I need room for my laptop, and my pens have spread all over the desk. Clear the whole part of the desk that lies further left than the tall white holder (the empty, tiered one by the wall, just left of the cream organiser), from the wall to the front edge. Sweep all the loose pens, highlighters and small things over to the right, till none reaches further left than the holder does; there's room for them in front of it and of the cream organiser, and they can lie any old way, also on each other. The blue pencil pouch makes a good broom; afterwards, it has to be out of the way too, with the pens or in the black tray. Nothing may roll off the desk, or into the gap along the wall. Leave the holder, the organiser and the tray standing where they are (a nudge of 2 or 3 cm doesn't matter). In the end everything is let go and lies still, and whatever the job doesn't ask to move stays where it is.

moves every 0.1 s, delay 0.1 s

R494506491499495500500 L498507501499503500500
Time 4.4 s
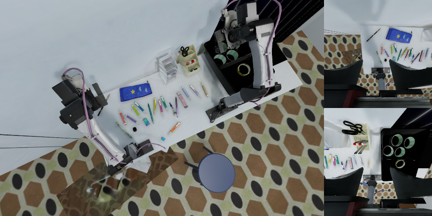C577 R582680377481587545590498544087 L423680298478586546590499543087

R489512482499490499500 L496513502499506500500
R483515473499484499495 L494520504498510500493
R480512468501481500495 L494522504498512500493
R479512467501479501494 L494523505498514500492
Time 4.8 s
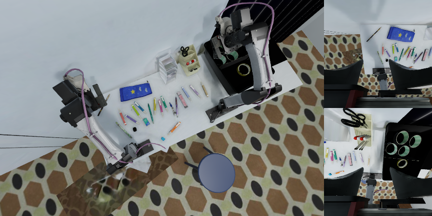C577 R579686371479590538585498552084 L421685299481587545592500539082

R478514467501479501500 L494524505498515500500
R477516468500479501495 L494524505499516500494
R477516467500479501500 L494525506498516500500
R477516468500479501495 L494526506498516500494
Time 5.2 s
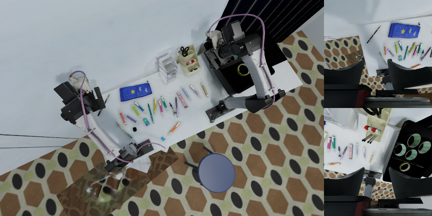C577 R572692359473591532572497569078 L419693300486589544596501528074

R478516467499479501500 L493527507498516500500
R478516467499480500500 L493527506498516500494
R478516467499480500500 L493527506498516500500
R478516468500481501494 L494526506498516500494
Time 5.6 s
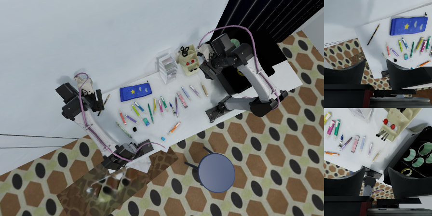C577 R565699348469592522554498584074 L416702301492590542599502515067

R480517469500482500495 L493526507499516501500
R481517468500482500494 L493527507499516501494
R481517469500483499500 L493527506499516500500
R482517469500484499495 L494527506498516500494
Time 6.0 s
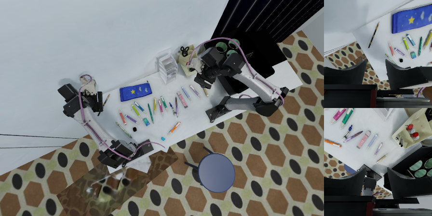C577 R558706337466593513532499595068 L413710303496591540600504501060

R482517469500484499500 L493527506498516500500
R482518469500485499495 L494527506499516501493
R482518470500485499500 L493527506499515501495
R482519470499485498500 L493527506499515501494
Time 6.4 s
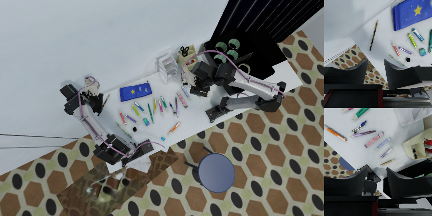C577 R551712325466594505511499599062 L411719304501593537599504486052

R482520470499485497500 L493527506499515500500
R482521469500484497494 L494528506499516500494
R482521469500484497494 L494528506499516501500
R482521469500484497494 L494528506499516501494
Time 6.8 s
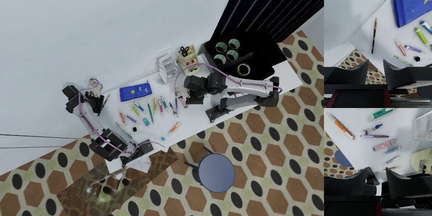C577 R545719314468595497490500599057 L408727305504594534596505473045

R482521469500484497500 L494528505499515501500
R482521469501484497500 L493528505499515501494
R483521469501483497500 L493528505499515501500
R483521469501482498494 L493527504499514501494
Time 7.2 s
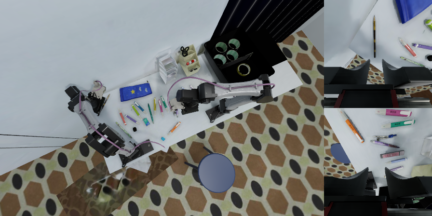C577 R538726303473596491471500596053 L405736307507595532591507460038

R483521469501481498494 L494525504499513501500
R482521469501481498494 L497517502499510500500
R481520470502481498500 L499509501500506500500
R484511479501486500500 L500504500501504500500
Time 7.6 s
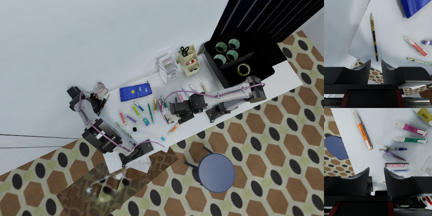C577 R534735293479597488453501588046 L403742308509595529586507450033

R482505480500487502500 L500503500
R478500480499488504500 L500502500
R477501477499487503500
R481500481499489503500
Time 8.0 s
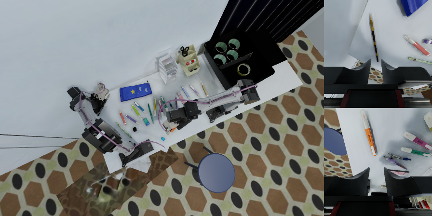C577 R532740288484598488442501582046 L403743308509595529585507448033

R482499483499491503494 L501501501
R483498484498492504494 L502501501
R483498484498493504500 L501501501
R485497485498493503500
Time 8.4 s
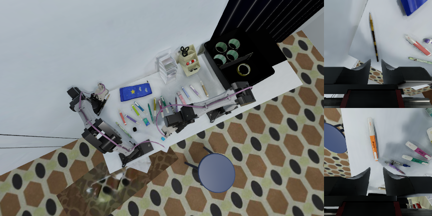C577 R529742284486598488436501577040 L403743308510595529585508448033

R484497486498493503500
R484497486498494503500
R485497485498494503500
R486496486497495504500
